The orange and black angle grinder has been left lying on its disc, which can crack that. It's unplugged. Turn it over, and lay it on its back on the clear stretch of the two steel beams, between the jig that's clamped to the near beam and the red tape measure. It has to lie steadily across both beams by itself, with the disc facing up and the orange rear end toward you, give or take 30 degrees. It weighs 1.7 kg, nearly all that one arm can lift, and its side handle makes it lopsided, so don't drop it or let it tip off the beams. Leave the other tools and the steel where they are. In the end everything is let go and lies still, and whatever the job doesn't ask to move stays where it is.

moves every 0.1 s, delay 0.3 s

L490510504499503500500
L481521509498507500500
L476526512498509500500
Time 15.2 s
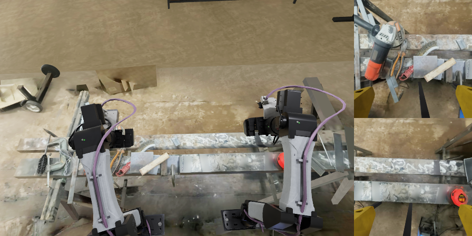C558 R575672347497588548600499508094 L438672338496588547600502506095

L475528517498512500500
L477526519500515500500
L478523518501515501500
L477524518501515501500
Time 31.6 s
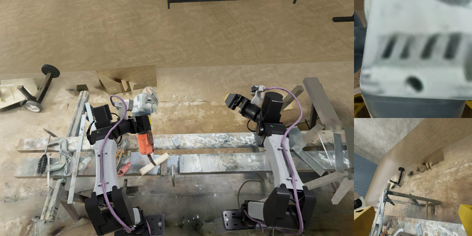C558 R553675382447531579568571518094 L465684366567542561571438465068

R480491495509489513500 L539453493526515483490
R479492491508487513500 L543453490526515482490
R479491488508486513500 L546450488527513481490
R480492487507487511500 L541448488528511482490
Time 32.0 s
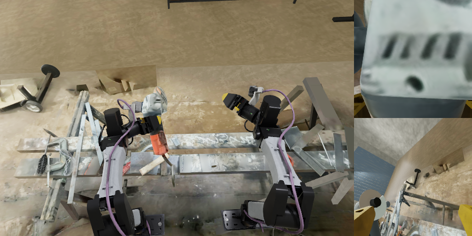C558 R548674382438519576557578527094 L475684365576530558557427463068

R478495481507485512500 L543442485530508479490
R476496475507482512500 L545437483531506476490
R481496480506486509500 L536437486531504479490
R487493486506490506500 L528439488532501482490
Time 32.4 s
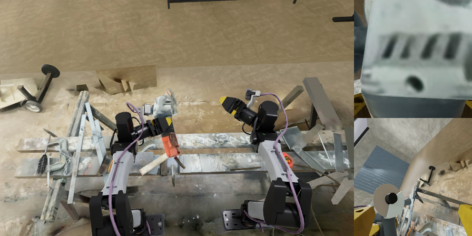C558 R544674379429508570543583535094 L486684362583519552542418462068

R485494480506488506500 L527436488532499479490
R481501469505483507500 L525434489531496477490
R483504473503485505500 L515437493530494479490
R483503468503484505500 L510437496530492479490
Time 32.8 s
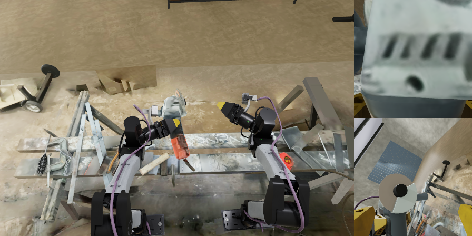C558 R539674373421498561531585542094 L496681359588508546529413460068

R484502466504484504500 L505439498530490480490
R484505464503484503500 L501443501529489481490
R485505467503485502500 L495447504528487482490
R488503471503488501500 L491452507527486484490
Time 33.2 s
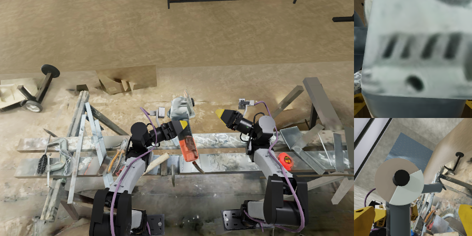C558 R535676365414493550519587546094 L504677355591498541517411457068

R490504475502490500500 L489456509525485485490
R492504479502492500500 L488458511524484486490
R493503483502493500500 L488459511524484486490
R494502485502494500500 L487460511524484486490
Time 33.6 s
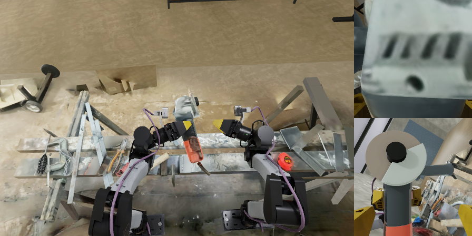C558 R531678355407490537510587549094 L508672352592489539509412454068

R495503487501495500500 L487461510524484486490
R495505488500495500500 L487461510524484486490
R495506488499495500500 L487460510524484486490
R496505490499496500500 L486459510525484487490
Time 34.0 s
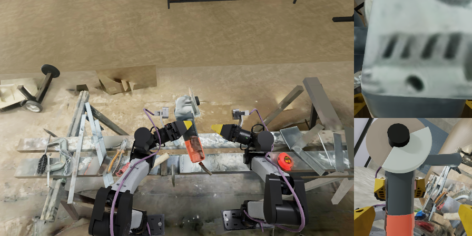C558 R530678351406489531507586551094 L508672352591488539508411454068

R497504493 L485459510525484487490
R497503496 L485459510525484487490
R498503497 L485459510525484487490
R498503498 L485460511525484487490
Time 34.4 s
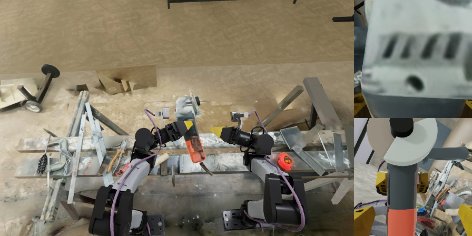C558 R530679348405490528506586551094 L509672352591487539507411455068

R498503498 L485460511525483488490
R499503498 L485461511525483488490
R499503498 L485460510524483488490
R499503498 L485460510524484488490
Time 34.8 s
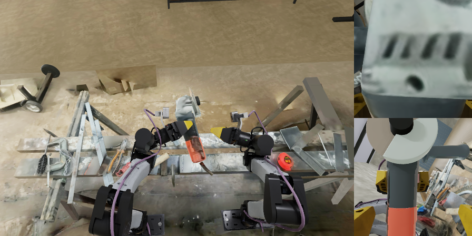C558 R529679348404490527505586551094 L509671352591487539506411454068

R499504498 L485460510524484488490
R499504499 L484460510525484488490
R499503499 L485461510525484488490
R499502500 L485460510525484488490
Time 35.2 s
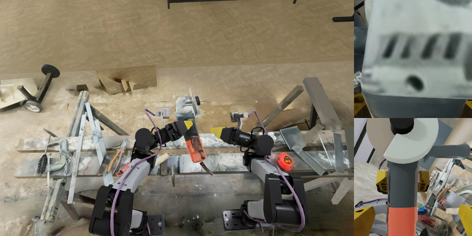C558 R529679348404490527505586551094 L509671352591486539506411454068

R499502500 L485460510525484488490
R499502500 L484460510525484488490
R499502500 L484460510524484488490
R499502500 L485460510525484488490
R499502500 L485460510525484488490
R499502500 L484460510525484488490
L484460510525484488490
L485460510525484488490
L485460510525484488490
L484460510525484488490
L484460510525484488490
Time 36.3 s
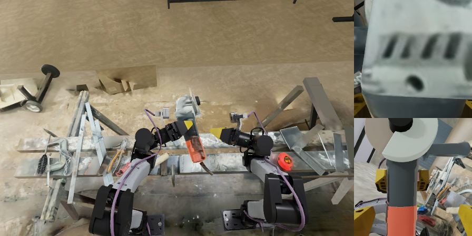C558 R529680347404490527505586551094 L509671352591486539506411454068

L485460510525484488490
L485460510524484488490
L484460510525484488490
L484460510525484488490
L485460510525484488490
L485460510525484488490
L484460510524484488490
L484460510524484488490
L485461510524484488490
L485460510525484488490
L484460510525484488490
L484460510525484488490
L485460510525484488490
L485460510525484488490
L484460510525484488490
L484460510525484488490
L484460510524484488490
R486497499500497502500 L485460510525484488490
R471494498500495503500 L485460510525484488490
R460490498500493504500 L484460510525484488490
R473489501501497503500 L485460510525484488490
R475487506502497503500 L485460510525484488490
R471486508502495502500 L484460510525484488490
R470486507502494502500 L484460510525484488490
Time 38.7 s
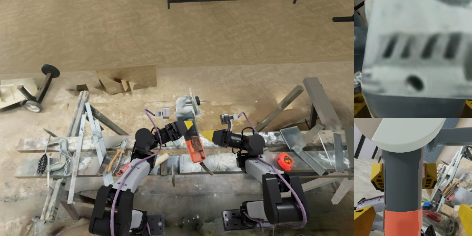C558 R519680344402488519499587549094 L509671352591486539506411454068

R472486506503494501500 L485460510525484488490
R477488506503496501500 L485460510525484488490
R484489506503497501460 L484460510525484488490
R492491504502499501460 L484460510525484488490
